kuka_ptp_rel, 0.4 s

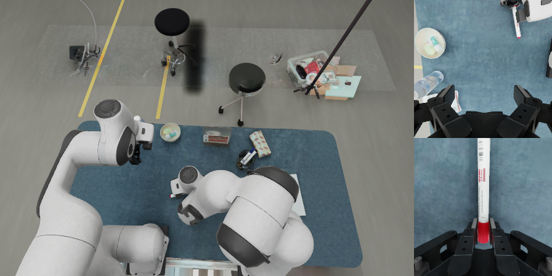R joints 59 11 -5 -159 6 170 -102, 232 50 30, 0 1 -100, 97 26 0, 15. L joints 0 -40 0 -153 1 113 44, 338 251 321, 1 2 -100, -100 0 -1, 85. Camera 42 -22 1138, 40 1 -92, 1 -100 0

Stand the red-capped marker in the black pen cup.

R: PTP_REL {A1 5.94, A2 -12.54, A3 -6.80, A4 5.15, A5 -25.18, A6 -29.55, A7 20.55}
R: GRIP(0.0)
